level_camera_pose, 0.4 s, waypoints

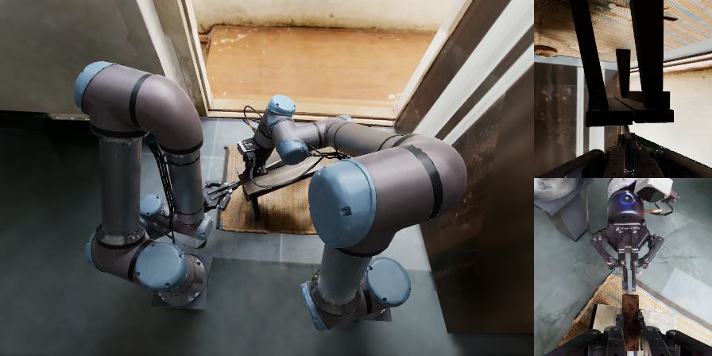R -54 897 496, -34 92 -19, -50 0 87, 18. L -108 932 467, 85 1 53, -53 0 85, 7. Camera 1153, 1 88 47, 100 -1 0
R486724374466592481450500587018 L473733367585501553447500585007

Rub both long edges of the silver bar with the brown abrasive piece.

R473724366483598491450499586000 L473733367585500553447500585000
